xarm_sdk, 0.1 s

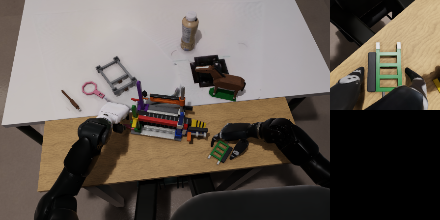R 367 -156 9, -41 32 -85, 65 76 -3, 69, tips -1 75 174, -2 156 179, -14 100 120, -32 100 120, -50 102 118. L 482 174 54, -4 -18 -98, 97 -24 0, 27, tips -1 99 164, -5 143 174, 7 102 116, 26 106 115, 44 111 111. Camera 117 64 872, 44 -3 -90, -8 -100 0
right.set_servo_cartesian([367.5, -156.3, 8.7, -178.2, -31.2, 138.5])
right.set_gripper_position(587)
right.move_thumb(-0.5, 74.7, 174.4)
right.move_index(-1.9, 156.4, 178.6)
right.move_middle(-14.3, 100.1, 119.8)
right.move_ring(-32.0, 99.9, 119.6)
right.move_little(-50.3, 102.4, 118.4)
left.set_servo_cartesian([481.8, 174.2, 54.3, 179.8, 10.7, 76.3])
left.set_gripper_position(238)
left.move_thumb(-1.3, 99.3, 164.2)
left.move_index(-4.5, 143.5, 174.0)
left.move_middle(7.3, 102.1, 116.0)
left.move_ring(26.2, 106.3, 114.8)
left.move_little(44.2, 110.9, 111.4)

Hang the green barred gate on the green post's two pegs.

right.set_servo_cartesian([367.7, -156.3, 17.7, -178.3, -31.2, 138.4])
right.set_gripper_position(637)
right.move_thumb(-0.5, 74.6, 174.4)
right.move_index(-1.9, 156.5, 178.6)
right.move_ring(-32.0, 100.0, 119.4)
left.set_servo_cartesian([481.8, 174.0, 54.1, 179.8, 10.7, 76.3])
left.set_gripper_position(282)
left.move_thumb(-1.3, 99.7, 164.1)
left.move_index(-4.5, 143.2, 174.0)
